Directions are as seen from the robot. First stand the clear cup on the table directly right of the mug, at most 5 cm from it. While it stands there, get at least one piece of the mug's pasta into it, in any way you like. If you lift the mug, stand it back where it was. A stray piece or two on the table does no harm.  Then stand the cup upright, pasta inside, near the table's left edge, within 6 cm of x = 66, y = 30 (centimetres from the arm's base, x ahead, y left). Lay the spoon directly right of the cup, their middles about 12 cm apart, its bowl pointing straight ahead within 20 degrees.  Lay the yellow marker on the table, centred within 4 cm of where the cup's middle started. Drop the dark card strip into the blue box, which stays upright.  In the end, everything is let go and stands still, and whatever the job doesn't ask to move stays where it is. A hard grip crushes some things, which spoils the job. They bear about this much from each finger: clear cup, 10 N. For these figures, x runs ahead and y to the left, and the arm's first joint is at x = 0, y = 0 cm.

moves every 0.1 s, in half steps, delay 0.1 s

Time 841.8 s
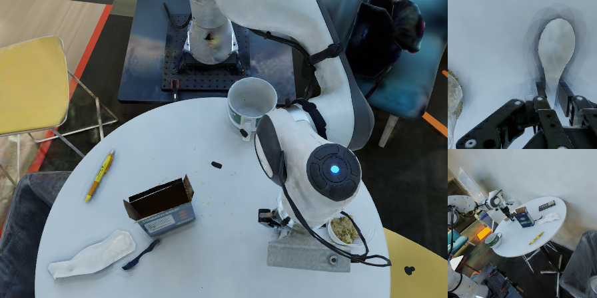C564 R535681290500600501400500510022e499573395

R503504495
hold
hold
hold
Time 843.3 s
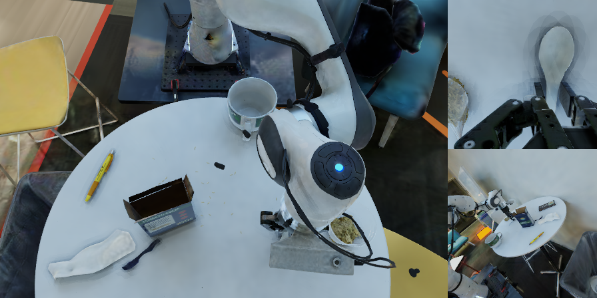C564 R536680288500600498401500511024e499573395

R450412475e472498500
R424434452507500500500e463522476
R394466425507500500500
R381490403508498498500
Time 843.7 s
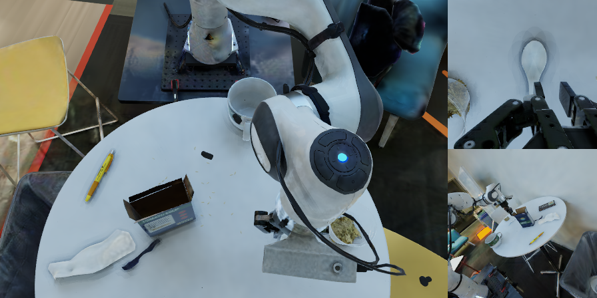C564 R529667283499600497401499513024e496572395

R378508396507500497500
R381516399507502497500
R374516422507514497500e454596433
R367510446505524499500e450578451
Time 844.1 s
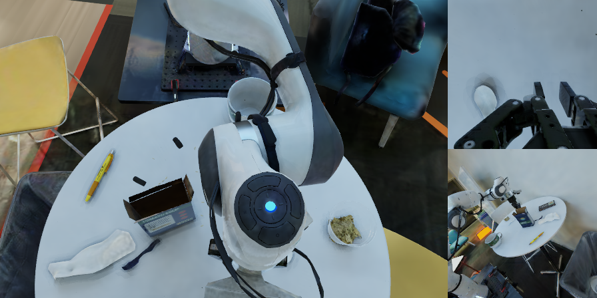C564 R508666269499600498402499517024e489580388

R358504476505538496500
R352500498505550496500
R352496514505556496500
R357494524505560496500
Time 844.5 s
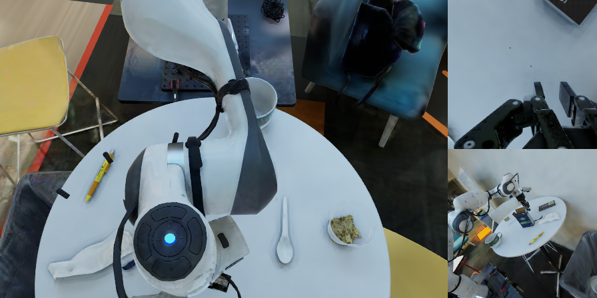C564 R483668264498600498407499537024e480587384

R369496529505558496500
R378494529505556496500
R405494527505544496500
R428492522504534498500
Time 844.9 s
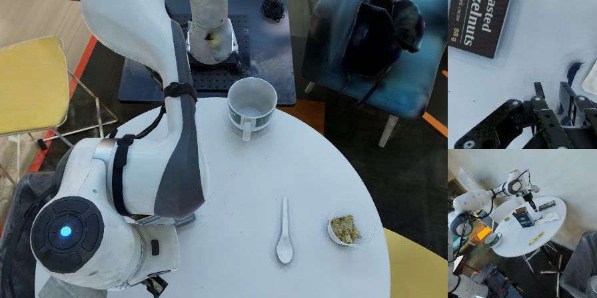C564 R460668267498600499422500562024e473587386

R460496520504522498500
R481498519502514497500
R496500519503508495500
R500500519503504495500e495490509
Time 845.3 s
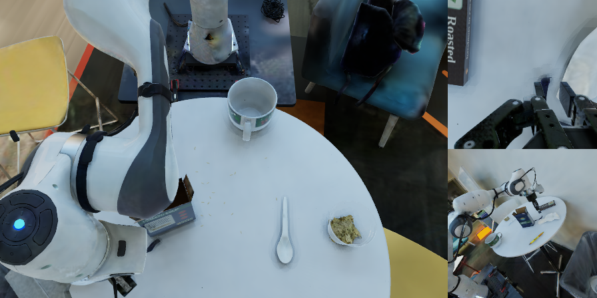C564 R450668268498600499430499571024e469587387

R504500516
R510500515
R513500513
R516498512
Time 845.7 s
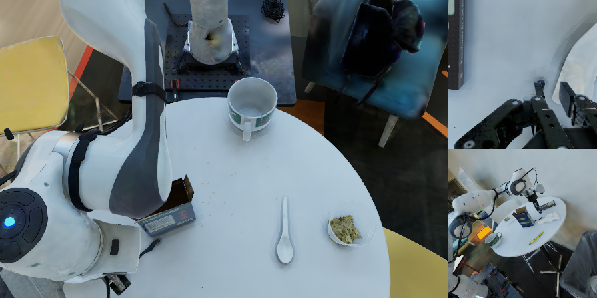C564 R448669269499600499431500572024e469587387

R516498512
R513498513
R510496511
R505494510
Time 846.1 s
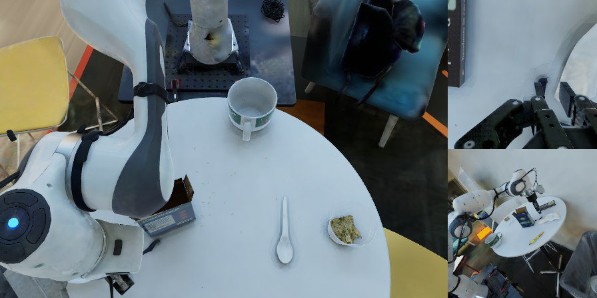C564 R450669269499600500431500572024e469587387

R504494509
R500494507
R499496506
hold
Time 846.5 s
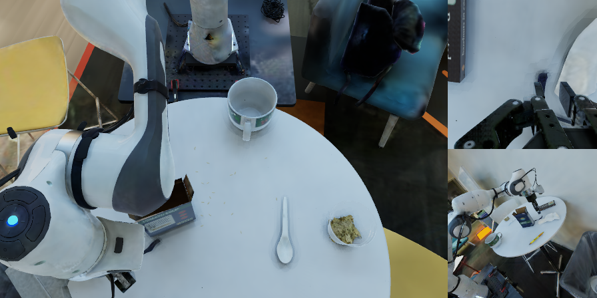C564 R451668270500600500431500572024e469586388

hold
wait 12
R503526495499496502500
R507550492499492502500
R505568491499492502500
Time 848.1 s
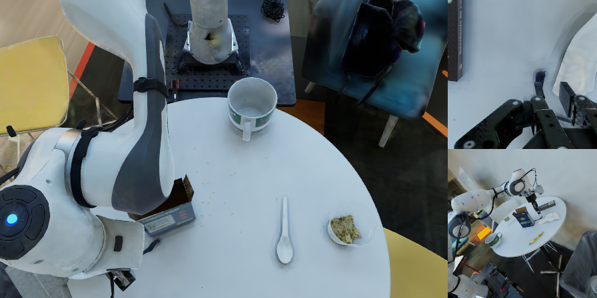C564 R451669271500600501431500572024e469586388

R503580488497494501500
R499572486496496502500
R497560486496496502500
R495542485495496504500
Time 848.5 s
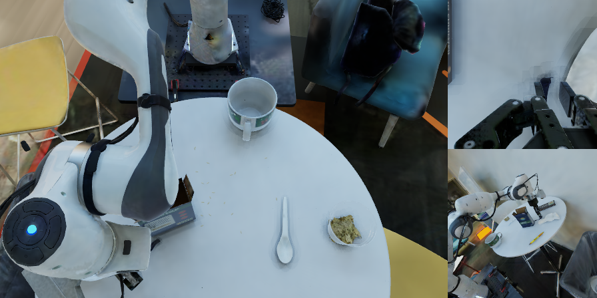C564 R452678272501600502430500571024e468588387

R495530485495496504500
R495518485495496504500
R497514486495496504500
R497510486495496504476
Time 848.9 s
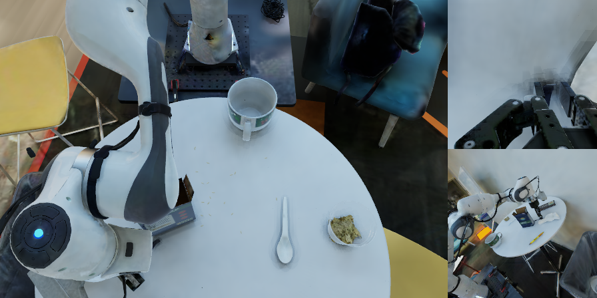C564 R451682272502600502430500571024e468589386

R497510486495496504476
R497510486495496504479
R497510486495496504486
R497510489497496505486
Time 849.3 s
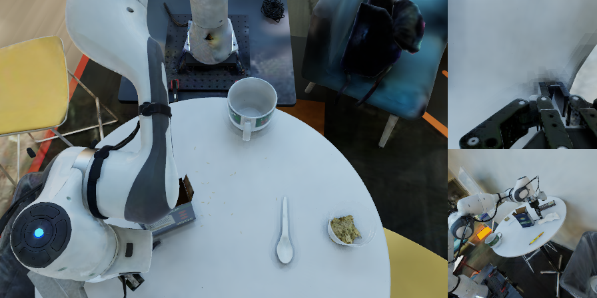C564 R451682271502600501430500571014e468589386

R498510492498496503486
R499512495
R498512496
R498512496
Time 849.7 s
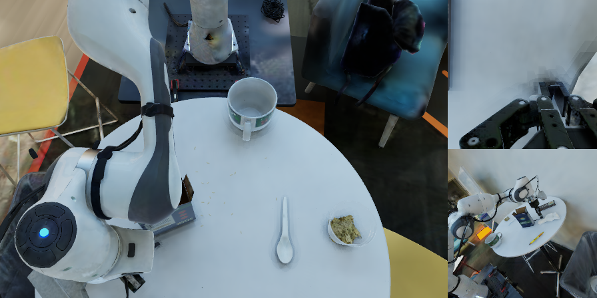C564 R451682270500600500428500570014e468589386

R498512499
R498510499
R498510499
R498510499
R498510499
R498486499
R498462499
R498448499
R498436499
R501438503
R504444509
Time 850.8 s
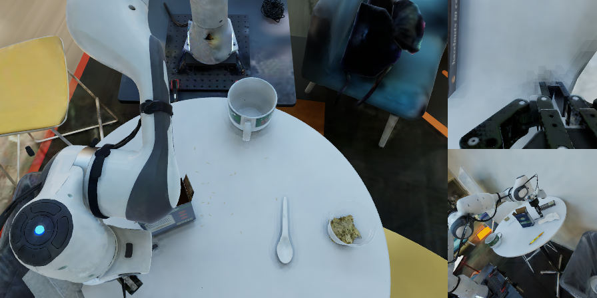C564 R451679269499600498428501570014e468589386

R506456513505500499490
R505466515507500497490
R505472515507502497490
R505474515507502497490
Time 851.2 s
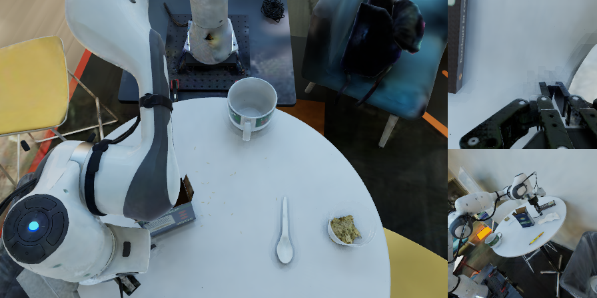C564 R450675268499600497428501570013e469588387

R505474515507502497490
R505474515507502497490
R505478510
R508484507
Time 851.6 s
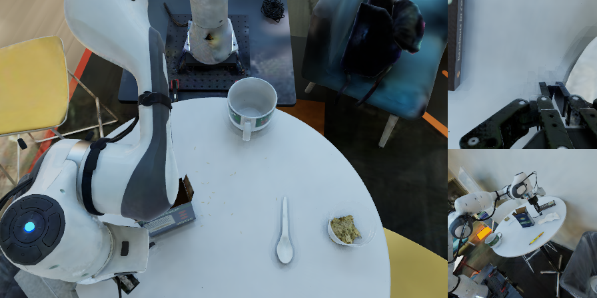C564 R450674269499600499428500570013e469588387

R509492505
R508500502
R504502500
hold
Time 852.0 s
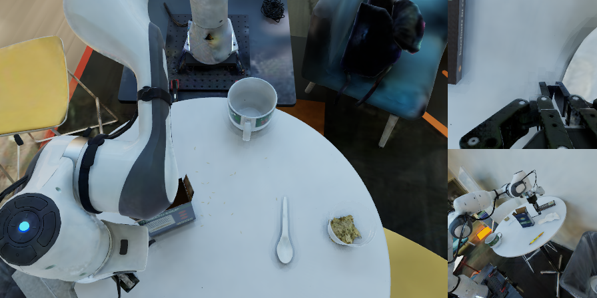C564 R451672270499600500429499570013e469587387

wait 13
R510480503500504500490
R519456507500510500490
R536412517500520500490
R547372526499526502490
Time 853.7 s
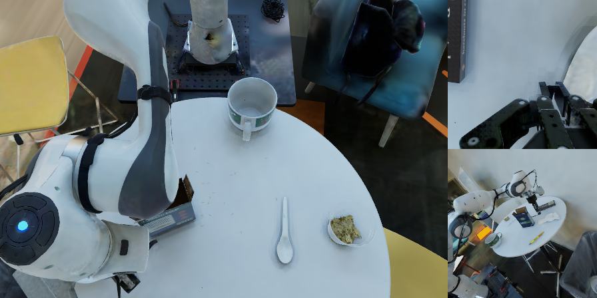C564 R452670270501600500431500572013e469586388

R557342537501530503490
R561328541502532504490
R557344557502534504490
R546364567502536504490
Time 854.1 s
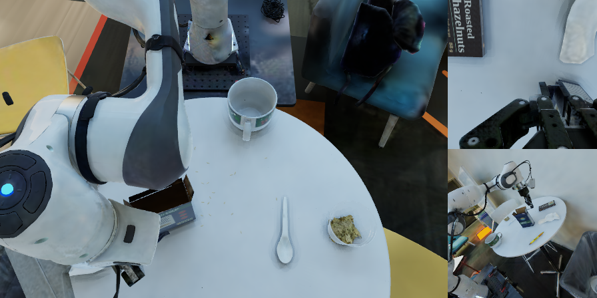C564 R460650273502600500442501581013e473579392

R521412594502534504490
R498452620502532504490
R486492617502526504490
R479516602501520505490
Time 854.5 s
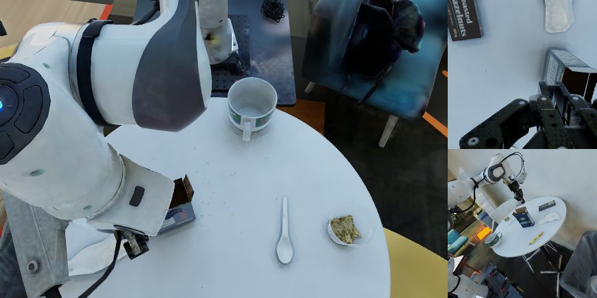C564 R465635282502600500455501589013e477569400

R483530571499514506490
R488536547497510505490
R492530528497506505490
R491522518495506504490
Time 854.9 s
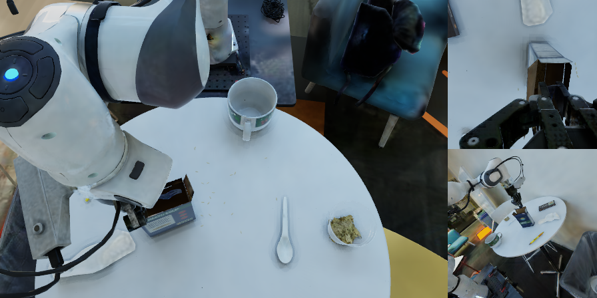C564 R464638291502600502460499591013e478563408

R490510513495504504490
R488502512495504504490
R488496512495504504490
R487494511495504504490
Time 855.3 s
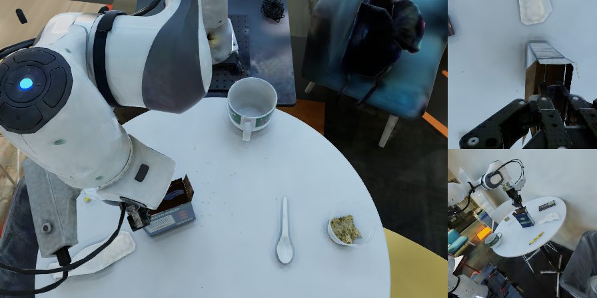C564 R465641292501600502460498592013e478562409

R488494509495504504490
R488494509495504504490
R491496511
R497496510
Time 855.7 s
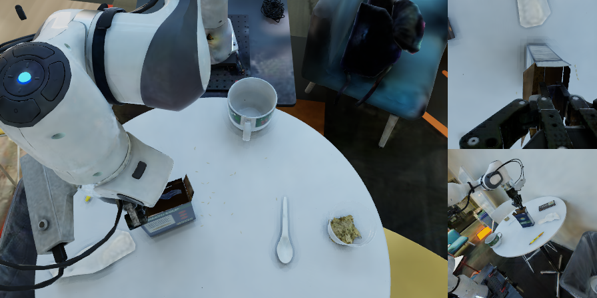C564 R463641292501600501461499592013e478562410

R501498505
hold
R502502497
R500504496
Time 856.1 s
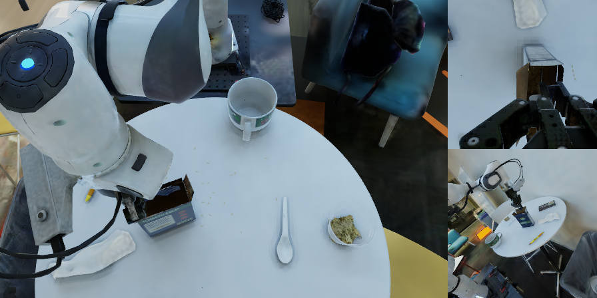C564 R463640294500600500462500592013e479560412

R500504496
R500502496
R501502494
R501502494
R500502496
R499502495
R499502495
R499502495
R499500495
R499500495
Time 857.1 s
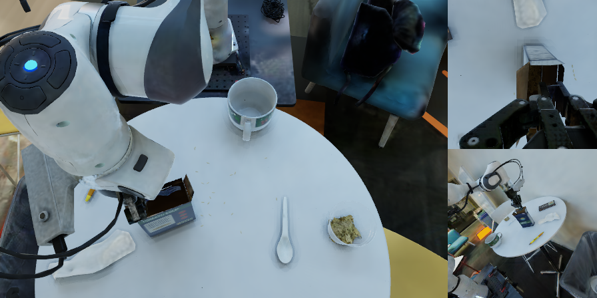C564 R463640294499600500462500592013e479560412

R499498495
R500498496
hold
hold
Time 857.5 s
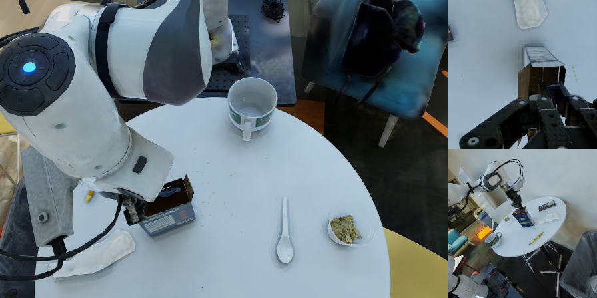C564 R463640293500600500462500592013e479561411

hold
hold
hold
hold
R501500503500500500514
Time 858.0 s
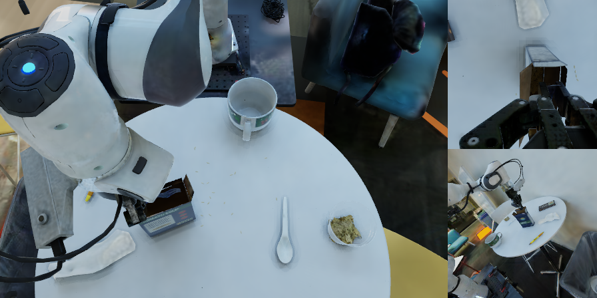C564 R463640293500600500462500592013e479561411

R501500503500500500514
R501500503500500500514
R499500502500500500514
hold
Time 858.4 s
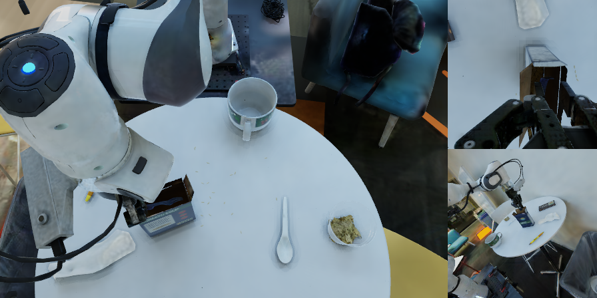C564 R463640293500600500462500592026e479561411

hold
hold
hold
hold
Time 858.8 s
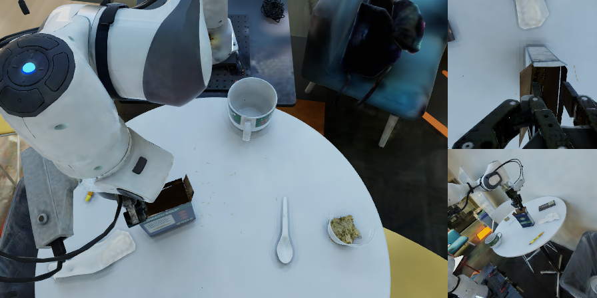C564 R463640293500600500462500592028e479561411

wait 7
R497480505500504500500
R493460508500508500500
R469460528501540498508
R448466548501570498508
R428478566503596499506
R419490580503610499500
